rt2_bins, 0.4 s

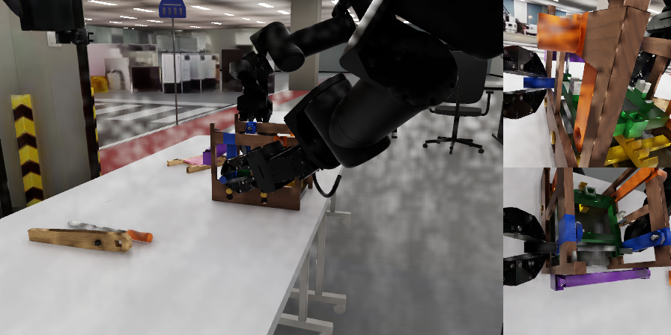R 459 -147 72, -13 53 -84, 98 -3 -17, 16. L 451 54 68, 78 -52 -35, -40 2 -92, 17. Camera 174 842 318, 27 -92 -27, -96 -28 0

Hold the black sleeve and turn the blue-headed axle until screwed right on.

0 128 128 128 128 128 128 175 129 129 129 128 128 130 175
